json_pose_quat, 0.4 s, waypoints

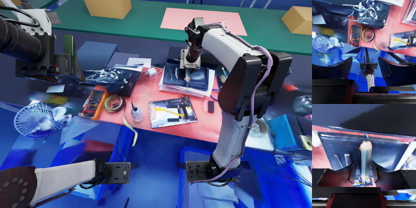R 497 -176 100, 43 -4 -90, -11 -99 -1, 48. L 273 277 299, 46 0 -89, 0 -100 1, 87. Camera 44 5 542, 48 0 -88, -2 -100 -1
{"right": {"position": [0.497, -0.176, 0.100], "rotation": [0.009, 0.974, -0.053, 0.221], "gripper": 0.048}, "left": {"position": [0.273, 0.277, 0.299], "rotation": [0.002, 0.972, 0.002, 0.236], "gripper": 0.087}}

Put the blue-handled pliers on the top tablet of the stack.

{"right": {"position": [0.460, -0.174, 0.169], "rotation": [0.010, 0.973, -0.050, 0.227]}, "left": {"position": [0.273, 0.276, 0.300]}}
